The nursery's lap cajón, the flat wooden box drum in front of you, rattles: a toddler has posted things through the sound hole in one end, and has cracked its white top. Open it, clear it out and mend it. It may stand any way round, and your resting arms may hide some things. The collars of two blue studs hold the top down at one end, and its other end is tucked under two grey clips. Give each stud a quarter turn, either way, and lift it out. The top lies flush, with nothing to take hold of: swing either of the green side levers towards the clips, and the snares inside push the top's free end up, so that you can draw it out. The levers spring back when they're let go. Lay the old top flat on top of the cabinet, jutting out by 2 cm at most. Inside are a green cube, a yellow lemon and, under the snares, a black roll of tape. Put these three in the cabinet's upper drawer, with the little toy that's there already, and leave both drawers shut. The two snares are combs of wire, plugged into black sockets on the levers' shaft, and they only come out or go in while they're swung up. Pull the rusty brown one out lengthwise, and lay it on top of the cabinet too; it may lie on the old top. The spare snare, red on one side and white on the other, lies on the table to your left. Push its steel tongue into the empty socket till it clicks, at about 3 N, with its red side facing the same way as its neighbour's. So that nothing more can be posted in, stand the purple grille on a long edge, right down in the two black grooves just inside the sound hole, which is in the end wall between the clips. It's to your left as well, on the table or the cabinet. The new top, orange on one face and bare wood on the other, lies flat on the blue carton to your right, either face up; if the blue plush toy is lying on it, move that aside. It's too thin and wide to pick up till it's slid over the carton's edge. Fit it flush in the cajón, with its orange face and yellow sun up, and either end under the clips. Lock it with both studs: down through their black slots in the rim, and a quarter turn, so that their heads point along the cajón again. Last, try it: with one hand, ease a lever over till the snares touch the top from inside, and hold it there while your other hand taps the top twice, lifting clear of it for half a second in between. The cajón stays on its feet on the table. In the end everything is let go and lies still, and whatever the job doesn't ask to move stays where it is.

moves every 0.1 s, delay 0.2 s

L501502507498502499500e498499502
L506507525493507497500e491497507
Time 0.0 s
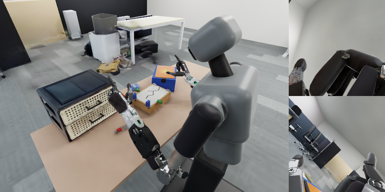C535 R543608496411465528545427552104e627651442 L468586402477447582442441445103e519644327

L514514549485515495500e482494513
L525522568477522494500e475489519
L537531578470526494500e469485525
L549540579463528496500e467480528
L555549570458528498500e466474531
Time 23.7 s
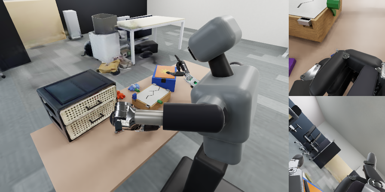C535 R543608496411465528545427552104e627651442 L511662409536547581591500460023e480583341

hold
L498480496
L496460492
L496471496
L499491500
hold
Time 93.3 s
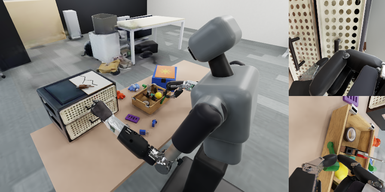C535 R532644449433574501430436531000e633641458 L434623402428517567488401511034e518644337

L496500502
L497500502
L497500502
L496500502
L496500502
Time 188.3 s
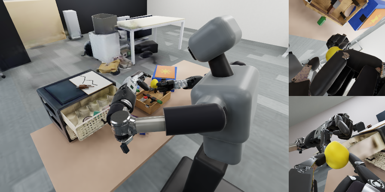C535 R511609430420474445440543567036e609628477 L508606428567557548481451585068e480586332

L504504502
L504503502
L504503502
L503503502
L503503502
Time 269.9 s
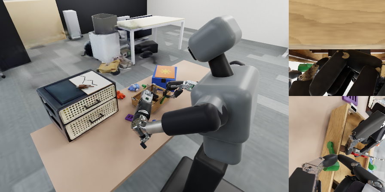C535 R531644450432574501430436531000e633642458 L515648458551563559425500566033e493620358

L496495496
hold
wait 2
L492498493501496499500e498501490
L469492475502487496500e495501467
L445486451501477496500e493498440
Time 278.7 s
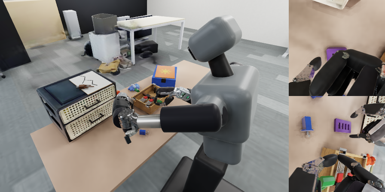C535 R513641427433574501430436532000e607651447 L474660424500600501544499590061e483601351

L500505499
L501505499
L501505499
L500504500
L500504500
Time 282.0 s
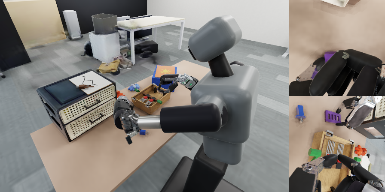C535 R520626439431572498431436535000e612642463 L474666424500600501544499590044e484603352

R537515544504501498500e561474514
R535510536503500498500e554470511
R524505522e535477506
R510502508e514490502
R503501501
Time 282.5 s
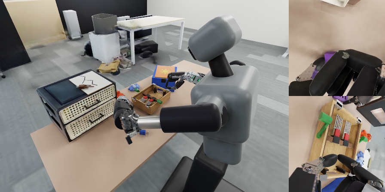C535 R535632458433574502430436532000e633633468 L474666424500600501544499590044e484603352

hold
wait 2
L500478500
L500455500
L499465502
L500490501
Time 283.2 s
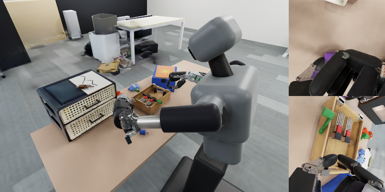C535 R536632458433574502430436532000e636631468 L474657423501600500544500590044e483601351

hold
hold
L508493507504500498490e500501498
L528475522516501492490e500505494
L547449537530503486490e501510488
L553424538538503484490e502512485
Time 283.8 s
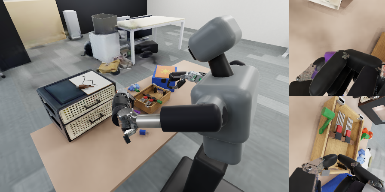C535 R536632458433574502430436532000e636631468 L480650428505599511545488589044e482599348

L547409528539502485490e502512484
L535415513534501489490e502510486
L520443503522500493490e502507490
L506477499509500498490e501503496
L500495499
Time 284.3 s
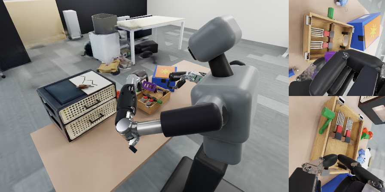C535 R536632458433574502430436532000e636631468 L500614440526574562539433564044e483604343

hold
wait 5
R497498499503499501500e498499502
R492492494509496504500e491495509
R485484488517493507500e484490517
R481477482523491510500e477484522
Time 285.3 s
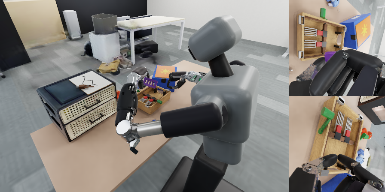C535 R534631457431572505431432526000e634629471 L501610440527571565538430561044e483604341

R481471478528489513500e473478525
R483468475532488515500e472472526
R487467473533488517500e472468524
R491469473532488518500e476466521
R496473476530488517500e480466516
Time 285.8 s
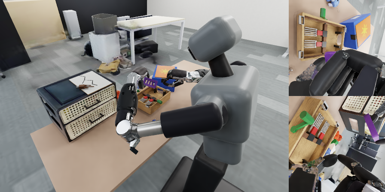C535 R526618447415549521447418479000e624620480 L501610440527571565538430561044e483604341

R500478480526490515500e486470512
R501484485519493511500e490476508
R501491491511495506500e494485504
R501496496504498503500e498494502
hold
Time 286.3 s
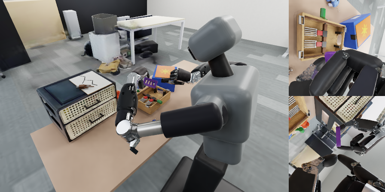C535 R525606437403514519476427435000e615605487 L501610440527571565538430561045e483604341

hold
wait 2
R494501501500500500534
R488502502500501499534
R485502503500502499520
R485502503499501499506
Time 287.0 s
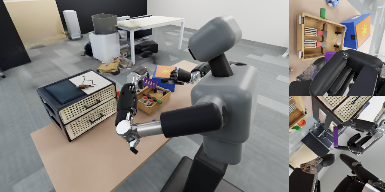C535 R523606437403514520476428435024e613605488 L501610440527571565538430561045e483604341

R486502503499501499505e491513496
R487501503500501500505e491513496
R489503503
R493501502
R493500501500501500500
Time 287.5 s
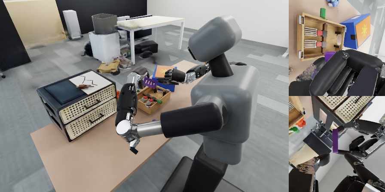C535 R516608438403515521475428436027e608609486 L501610440527571565538430561045e483604341

R492501501
R492501502499501499500
R492502502
R493501502
R494501501
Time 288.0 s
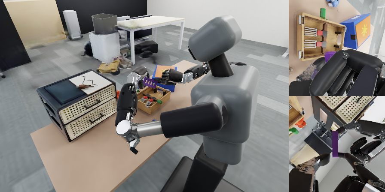C535 R513608438404516522473427437027e605610486 L501610440527571565538430561045e483604341

R494500501
R494500501500501500500
R494500502e496506497
R495501501e497506497
R495502502
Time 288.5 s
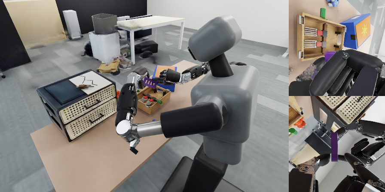C535 R510608439404516523473428437027e603611485 L501610440527571565538430560045e483604341

R495501502
R495501501500501499500
R495501501
R494501501
R494501501
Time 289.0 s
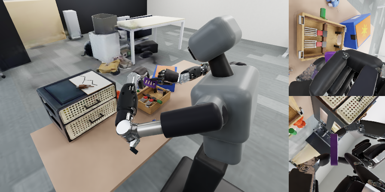C535 R508609439404517524471428437027e601612485 L501610440527571565538430560045e483604341

R496500501
R498500501
hold
hold
hold
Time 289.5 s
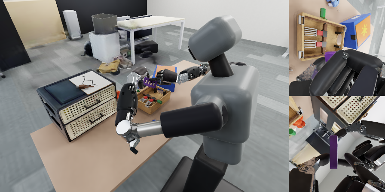C535 R507609440404517524471428437027e600613484 L501610440527571565538430560045e483604341

R499500500499501500470
R499500500499501500470
R500500500500500500494
hold
hold
hold
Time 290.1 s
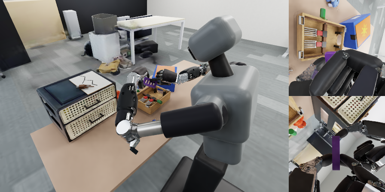C535 R506609440405518525470428438008e600613484 L501610440527571565538430560045e483604341

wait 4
L501500500500500500529
L501500500500500500529
L500500501500500500523
L500500501500500500506
hold
hold
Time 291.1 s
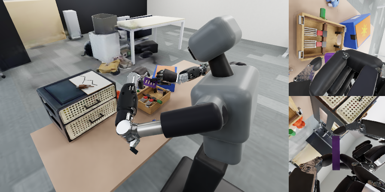C535 R506609439404517524471427437008e600613484 L501610440527571565538430560060e483604341

L494487488
L488473476
L476468478
L470470485
L480482493
L493494498
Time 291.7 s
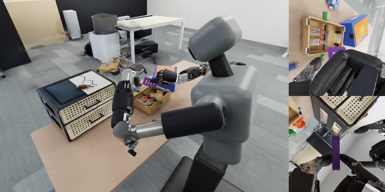C535 R506609440405517524471427438008e600613484 L493599432527571565538430560060e481599335

hold
hold
R500502503501500499498e502500500
R501507511505501497498e508501501
R504515523509503493498e516502501
R507522533513504489498e522502501
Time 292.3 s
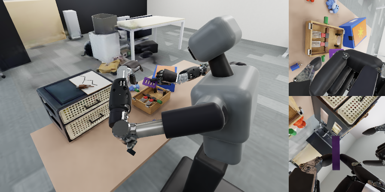C535 R506610441405519525469430435008e603613484 L491598431527571565538430560060e481597335

R511528541516505486498e527501501
R515532547517506483498e530500500
R520534550518506481498e530499500
R525533550517506480498e530497499
R527530546515505480498e527495498
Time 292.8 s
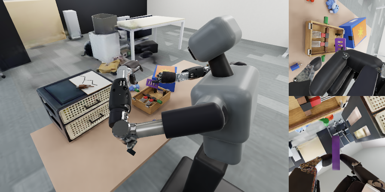C535 R512623460413532538451459423008e613613485 L491597431527571565538430560060e481597335

R526525540513505482498e522495498
R522519530510504486498e517495498
R514511518506502491498e510497499
R506504507502501496498e504499500
R502501502
